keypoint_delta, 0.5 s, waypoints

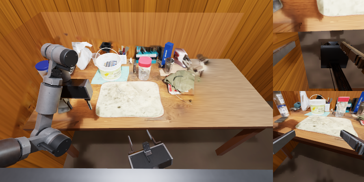R 17 614 267, -32 29 90, 94 1 33, 92. L -271 532 372, 0 100 1, 100 0 -3, 92. Base. Head 0 48. Camera 760, 1 74 67, 100 -1 0

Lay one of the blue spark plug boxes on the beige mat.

R500500499501500501501500501 L500500499 B524495500 E500500
